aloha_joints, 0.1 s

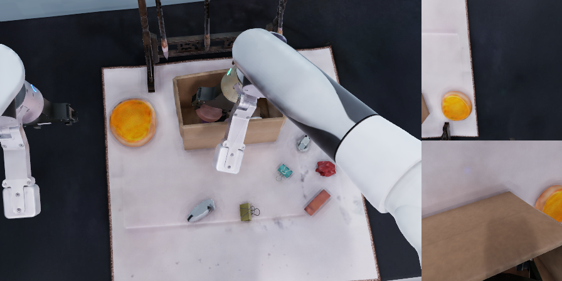R joints 86 0 -116 -33 -7 -41 39, 579 29 81, 16 30 -94, 12 94 32, 45. L joints -107 50 113 -82 24 -50 -56, 513 297 198, 22 0 -97, -5 100 -1, 44. Camera 170 48 999, 35 -1 -94, -4 -100 0
[-1.871, 0.866, 1.977, -1.436, 0.420, -0.870, -0.979, 0.63, 1.504, -0.004, -2.024, -0.585, -0.129, -0.720, 0.681, 0.65]

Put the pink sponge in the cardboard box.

[-1.871, 0.866, 1.977, -1.436, 0.420, -0.870, -0.979, 0.63, 1.480, -0.014, -2.023, -0.564, -0.144, -0.723, 0.663, 0.00]
